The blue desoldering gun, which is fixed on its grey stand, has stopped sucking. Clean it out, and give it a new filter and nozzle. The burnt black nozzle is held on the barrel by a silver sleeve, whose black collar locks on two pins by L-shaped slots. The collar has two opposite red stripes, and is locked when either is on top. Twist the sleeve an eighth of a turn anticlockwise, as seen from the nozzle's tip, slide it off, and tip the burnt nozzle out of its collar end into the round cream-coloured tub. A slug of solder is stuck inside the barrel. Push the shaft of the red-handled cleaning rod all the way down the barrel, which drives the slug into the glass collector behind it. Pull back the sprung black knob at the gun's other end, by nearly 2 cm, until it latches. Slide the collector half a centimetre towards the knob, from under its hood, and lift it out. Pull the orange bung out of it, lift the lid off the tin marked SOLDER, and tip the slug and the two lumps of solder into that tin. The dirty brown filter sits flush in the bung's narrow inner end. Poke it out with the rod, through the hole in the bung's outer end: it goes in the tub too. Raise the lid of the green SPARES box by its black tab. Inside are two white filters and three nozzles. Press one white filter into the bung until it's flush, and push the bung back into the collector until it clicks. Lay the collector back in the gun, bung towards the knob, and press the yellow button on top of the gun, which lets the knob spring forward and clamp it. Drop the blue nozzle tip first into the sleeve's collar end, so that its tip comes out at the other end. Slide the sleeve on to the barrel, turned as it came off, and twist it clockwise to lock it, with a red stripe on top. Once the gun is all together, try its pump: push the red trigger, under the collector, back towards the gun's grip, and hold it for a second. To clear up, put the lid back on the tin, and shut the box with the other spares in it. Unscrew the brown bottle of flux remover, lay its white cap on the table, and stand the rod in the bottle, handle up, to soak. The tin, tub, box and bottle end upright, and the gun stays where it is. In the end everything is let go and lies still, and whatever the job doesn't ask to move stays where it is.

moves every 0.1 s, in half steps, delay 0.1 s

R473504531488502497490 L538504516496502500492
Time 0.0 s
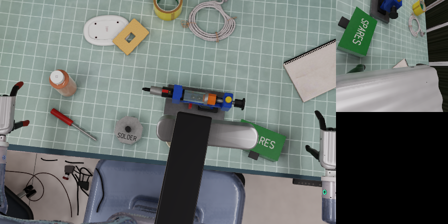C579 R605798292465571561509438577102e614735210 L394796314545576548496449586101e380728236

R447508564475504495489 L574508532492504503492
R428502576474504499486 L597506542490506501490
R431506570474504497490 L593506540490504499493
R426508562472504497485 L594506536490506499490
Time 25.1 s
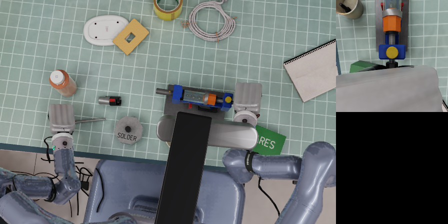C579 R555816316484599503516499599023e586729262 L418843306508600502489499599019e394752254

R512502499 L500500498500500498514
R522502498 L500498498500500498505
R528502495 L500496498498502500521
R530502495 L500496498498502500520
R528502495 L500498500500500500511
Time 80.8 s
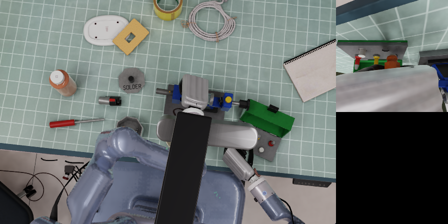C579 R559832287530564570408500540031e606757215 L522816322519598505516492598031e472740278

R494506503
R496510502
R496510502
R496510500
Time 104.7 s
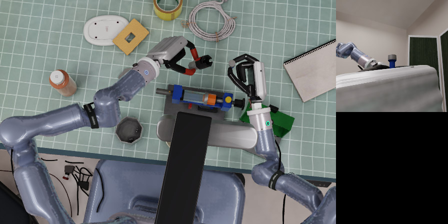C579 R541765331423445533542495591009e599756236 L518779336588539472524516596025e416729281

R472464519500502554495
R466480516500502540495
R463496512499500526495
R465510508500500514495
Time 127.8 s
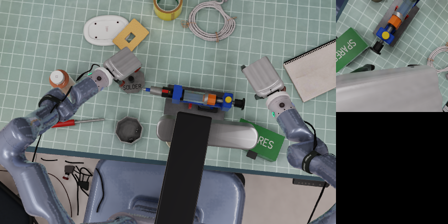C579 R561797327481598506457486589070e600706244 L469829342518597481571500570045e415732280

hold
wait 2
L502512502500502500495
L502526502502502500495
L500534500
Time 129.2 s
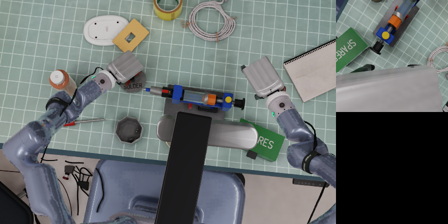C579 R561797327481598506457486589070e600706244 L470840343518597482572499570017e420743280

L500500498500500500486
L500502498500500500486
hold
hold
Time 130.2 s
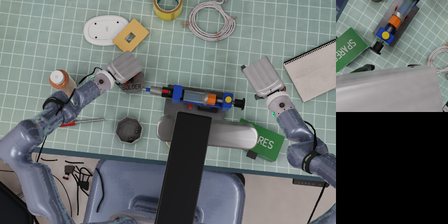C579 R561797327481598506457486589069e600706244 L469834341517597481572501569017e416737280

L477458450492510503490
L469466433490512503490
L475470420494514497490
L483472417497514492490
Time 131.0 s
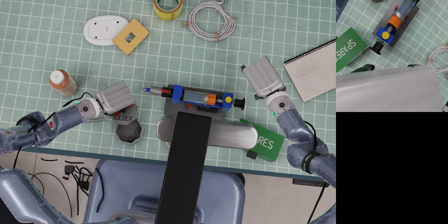C579 R561797327481598506457486589069e600706244 L465823311515595474585501553017e403721273

L520492442506512501490
L516494448502510502490
L509494475
L503496494
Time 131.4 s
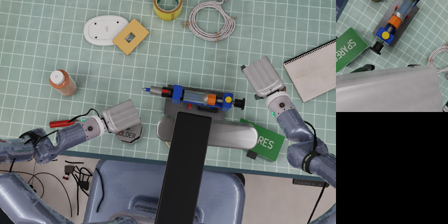C579 R561797327481598506457486589069e600706244 L468822299511597477589501545017e399721270

L500498504
L500498504
L500498504
L500498504
L500498504
hold
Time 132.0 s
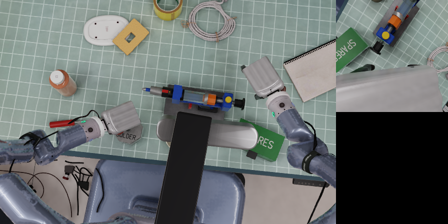C579 R561797327481598506457486589069e600706244 L468822299511597476589501545017e399721270

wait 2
L500508500
L500518500
L500524498
L500526496500500500490
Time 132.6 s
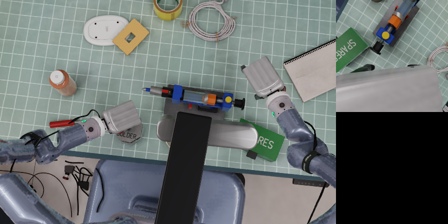C579 R561797327481598506457486589069e600706244 L468824299511597477589500545017e399723270

L500524496
L500522496
L498518498
L498516498
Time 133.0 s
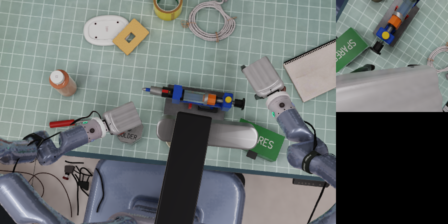C579 R561797327481598506457486589069e600706244 L468828299511597477589500545017e399727271

L500510498
L500506498
L498502498
L498502496
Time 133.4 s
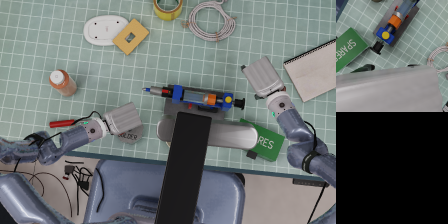C579 R561797327481598506457486589069e600706244 L468830299511597477589500545017e400728271

L498502496
hold
L500500498500498500525
L500498500500498500525
L498498500500500498515
L498498502500500500505
hold
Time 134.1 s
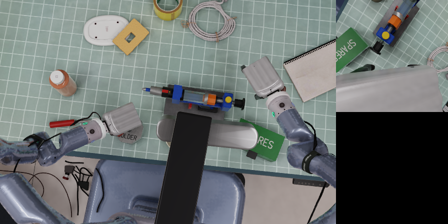C579 R561797327481598506457486589069e600706244 L468829299512597477589499546032e399728270

hold
hold
hold
L493468511500498498500
L486438520500496496500
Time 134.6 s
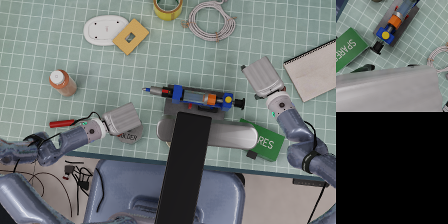C579 R561797327481598506457486589069e600706244 L468828299512596477589500546033e399727270

L466430538497484488514
L451438546492474479514
L429448554493466475520
L420452557491462473516
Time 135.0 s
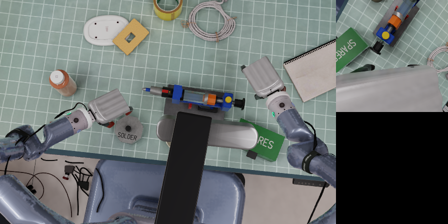C579 R561797327481598506457486589069e600706244 L461815307528592474580492559047e397718268

L415462555491460473518
L415468553493460475513
L417478549491460475514
L417482547493462477511
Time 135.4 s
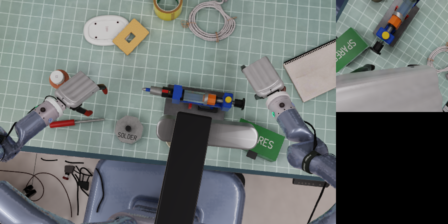C579 R561797327481598506457486589069e600706244 L445807318554582480557483581066e392718262

L414488545493460475514
L412490546491458475511
L416496541491460477514
L421500537491462477511
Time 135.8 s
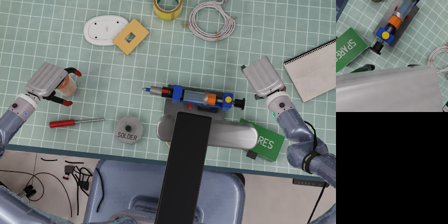C579 R561797327481598506457486589069e600706244 L427804328573568493527481595082e389723259

L421518529489460473508
L416532525485458471505
L427554510483462474500
L439564499483468478500
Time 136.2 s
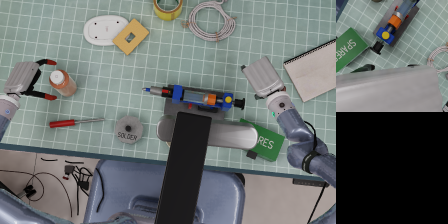C579 R561797327481598506457486589069e600706244 L410807334585552511494488599091e388730256

L455564491486474481500
L461556492488478485500
L479532494493488491500
L493512495
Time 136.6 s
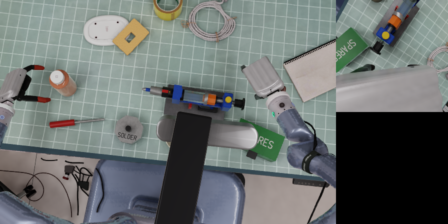C579 R561797327481598506457486589069e600706244 L402818333588542522476499597091e389740254

hold
hold
L512512503
L527520505
L539526508
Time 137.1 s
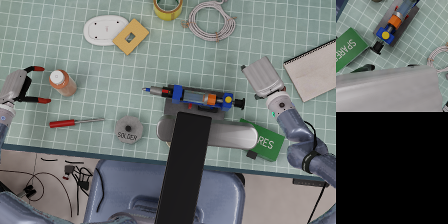C579 R561797327481598506457486589069e600706244 L402820333588542523475499597091e389741254

L539524510
L535522508
L533520506
L527518507
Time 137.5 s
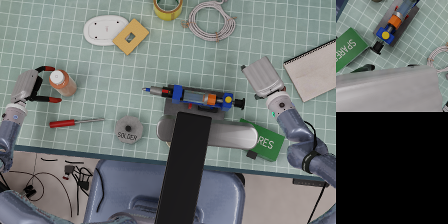C579 R561797327481598506457486589069e600706244 L409825335588542522476499597091e391745255

L525516505
L513508505498500500460
L504502504498500500460
L500500502500500500460
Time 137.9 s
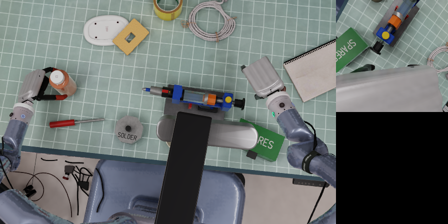C579 R561797327481598506457486589069e600706244 L413828336588542522476500597065e392747256

L500500500500500500460
L500500500500500500460
L500500500500500500460
hold
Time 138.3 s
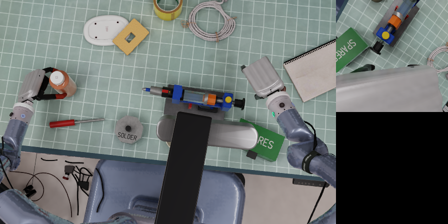C579 R561797327481598506457486589069e599706245 L413828336588542522476500597062e392745256

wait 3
R458488501502504500500 L502472500
R416476501504508500500 L502444500
R383466501504508502500 L520432502504492500490
R385468500502508500500 L540440498504486500490
R389470500502506502500 L575448486501482492490
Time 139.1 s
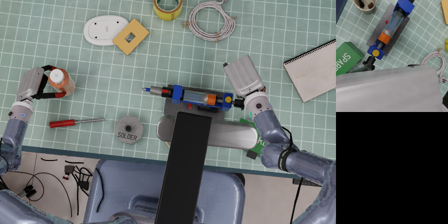C579 R545792327483598510461485591069e588701254 L416819335586545524473499596062e389737255

R396470503502506500500 L585450487501478494490
R398472503 L589446490501484492490
R392468504 L588442494501492492490
R390466506500502500500 L580438499504496496490
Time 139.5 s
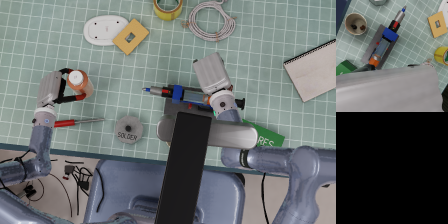C579 R523785328484598511464484592069e570696262 L433811331583544533463501593062e388733256

R388464508 L578438500
R386466506500500500500 L573440504504506498490
R392468506498500498500 L569440507502512498490
R390468504496500500500 L555444510502518498490
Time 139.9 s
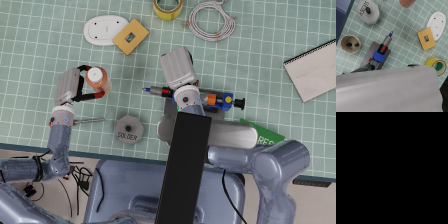C579 R502778330486598511465485593069e551692263 L448800331584543531465501594062e391729261

R388466504494498503500 L550448513504524498490
R388466504490498501500 L525470509504514500490
R384464505486498503500 L509486507
R388466502485498508500 L500496504
